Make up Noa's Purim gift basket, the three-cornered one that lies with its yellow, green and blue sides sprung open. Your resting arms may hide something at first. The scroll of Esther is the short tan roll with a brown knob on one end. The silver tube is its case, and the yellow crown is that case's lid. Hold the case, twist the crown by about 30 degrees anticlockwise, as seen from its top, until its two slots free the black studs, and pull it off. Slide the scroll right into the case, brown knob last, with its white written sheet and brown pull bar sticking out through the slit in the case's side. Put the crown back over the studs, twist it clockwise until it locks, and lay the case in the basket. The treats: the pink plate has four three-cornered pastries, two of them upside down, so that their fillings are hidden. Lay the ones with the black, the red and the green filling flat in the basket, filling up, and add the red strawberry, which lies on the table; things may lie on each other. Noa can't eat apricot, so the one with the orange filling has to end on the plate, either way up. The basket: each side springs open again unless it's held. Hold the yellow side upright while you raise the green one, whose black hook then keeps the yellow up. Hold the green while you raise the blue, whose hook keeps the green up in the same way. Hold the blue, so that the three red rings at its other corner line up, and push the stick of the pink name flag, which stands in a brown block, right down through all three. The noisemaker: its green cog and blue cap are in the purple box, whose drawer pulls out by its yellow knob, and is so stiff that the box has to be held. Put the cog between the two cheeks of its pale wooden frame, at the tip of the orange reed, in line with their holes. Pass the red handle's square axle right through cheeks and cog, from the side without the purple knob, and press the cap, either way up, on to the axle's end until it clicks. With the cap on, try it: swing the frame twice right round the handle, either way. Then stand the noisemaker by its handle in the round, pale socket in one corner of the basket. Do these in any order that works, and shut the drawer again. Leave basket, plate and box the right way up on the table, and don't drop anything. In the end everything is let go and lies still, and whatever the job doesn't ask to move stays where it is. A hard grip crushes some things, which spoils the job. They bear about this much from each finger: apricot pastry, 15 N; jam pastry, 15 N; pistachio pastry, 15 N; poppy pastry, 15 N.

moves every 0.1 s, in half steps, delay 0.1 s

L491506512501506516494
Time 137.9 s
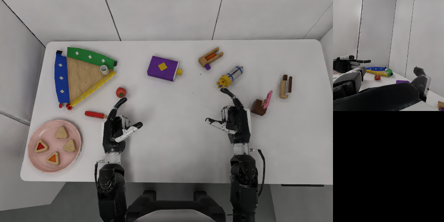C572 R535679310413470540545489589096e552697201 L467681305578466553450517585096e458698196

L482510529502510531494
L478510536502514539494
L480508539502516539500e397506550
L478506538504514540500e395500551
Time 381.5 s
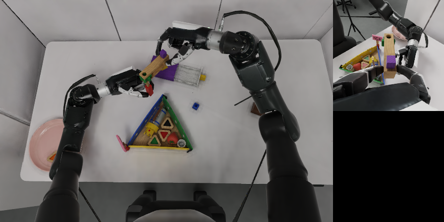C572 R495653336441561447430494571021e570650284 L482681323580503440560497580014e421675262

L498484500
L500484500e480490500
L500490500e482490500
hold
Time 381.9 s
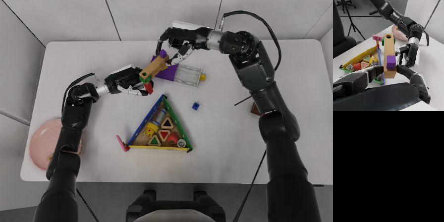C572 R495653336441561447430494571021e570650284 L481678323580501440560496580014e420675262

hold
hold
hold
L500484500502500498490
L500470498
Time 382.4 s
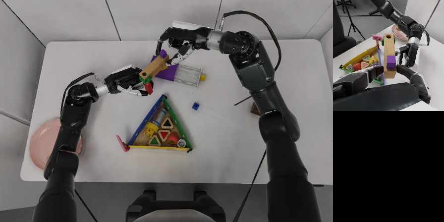C572 R495653336441561447430494571021e570650284 L481677323580502440560497580014e418674262

L500466498
L500468498
L500466498
L500466500500500500490e481484504
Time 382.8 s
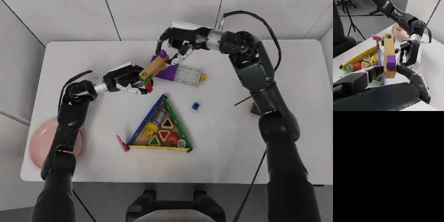C572 R495653336441561447430493571021e570650284 L482672323580502440561497580014e416673262

L500478500e483486505
L498494500
hold
hold
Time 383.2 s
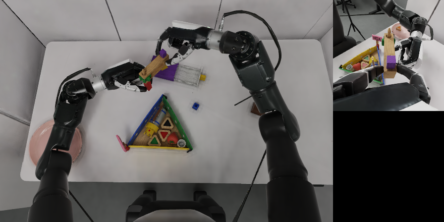C572 R495652336441561448430493571021e570650284 L481669323580502440560497580014e414671262

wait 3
R500500500500500500533
R500500500500500500533
R500500500500500500520
R500500500500500500506
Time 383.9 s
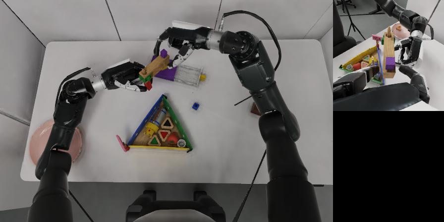C572 R495652336441561448430493571040e570650284 L482668323580502440560496580014e414671262

hold
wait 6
R517466524500502500500
R535430548500504500500
R548458533507496495500
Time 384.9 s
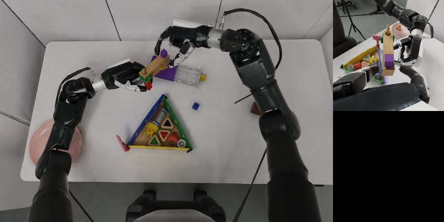C572 R497651338441561447431495572042e570649284 L482668323580502440560496580014e414671262

R552504505514486491500
R551562480513480484495
R551594472514482482495e550518476
R545604469516486481500e554530468
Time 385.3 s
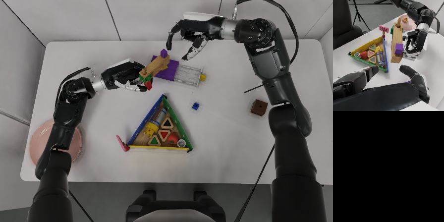C572 R506653339450570449424493564042e575644285 L482668323580502440560496580014e414671262

R545606469516490481500
R537604461516492483500
R532604456516492483500
R530602455515492485500
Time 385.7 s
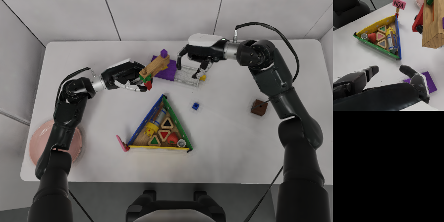C572 R514672333463582456419496558042e583652278 L482668323580502440560496580014e414671262

R529598457515492485500
R527590459513494486500
R525582460511494488500
R520574465508494491495e525520468
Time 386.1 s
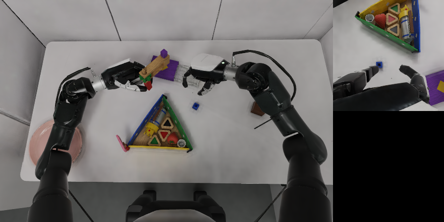C572 R519690327475590464416498555042e588660270 L482668323580502440560496580014e414671262

R514568470506496493495e520514474
R512562480504498493500
R507554485
R504542491502498498500
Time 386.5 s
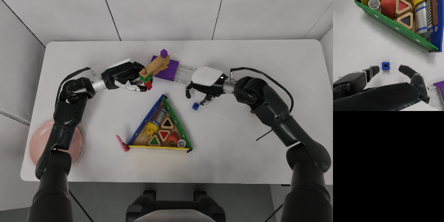C572 R522703323480593468415500553038e591663265 L482668323580502440560496580014e414671262

R504536493
R497520493e506494501
R497508495e507490506
hold
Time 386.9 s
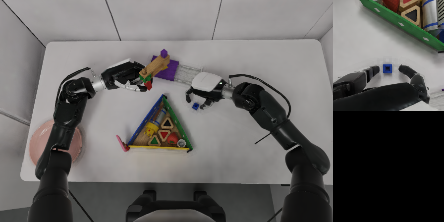C572 R522709321482593469414500552038e591665264 L482668323580502440560496580014e414671262

R501494504
R499494504
R499494504
R500496502
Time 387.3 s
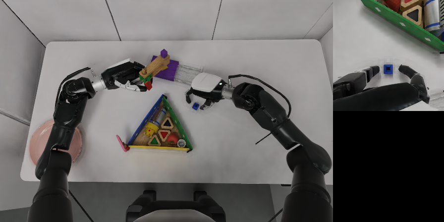C572 R523709321482593469414501552038e592664264 L482668323580502440560496580014e414671262

hold
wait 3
R500508500
R500516502
R500520500500498500500
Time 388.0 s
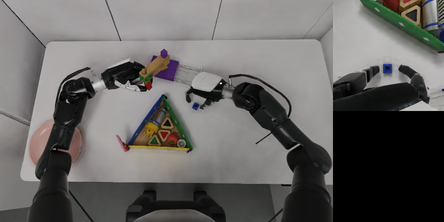C572 R523709322481593469415500552038e592664264 L482668323580502440560496580014e414671262

R498522498
R497522495e503490507
R497522495e504486509
R501522496
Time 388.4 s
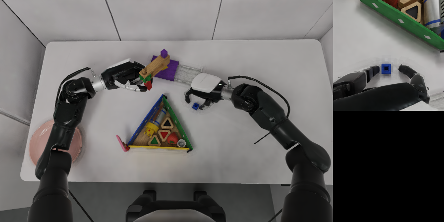C572 R522712322480593469414499551038e591664265 L482668323580502440560496580014e414671262

R506514501500500498465
R502506500500500498465
R500504498500500498487
R501504496500498498487
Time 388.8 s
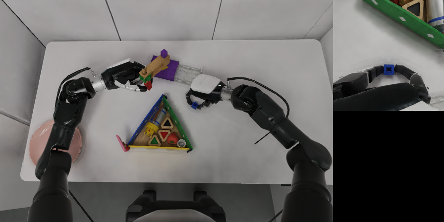C572 R522714322481593470415499552018e591663265 L482668323580502440560496580014e414671262

R501504496500498498487
R501506496
R500504498
hold
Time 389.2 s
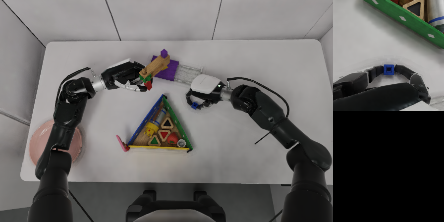C572 R522714322481593470414499552018e592662266 L482668323580502440560496580014e415671263

hold
R500462502502498500490 L523504519499500504490
R496422507505498503490 L546510536498498508490
R489390506506496501490 L558504543500498508490
R483376503505496497490 L558496537503500507490
R479374494500496492490 L546496532
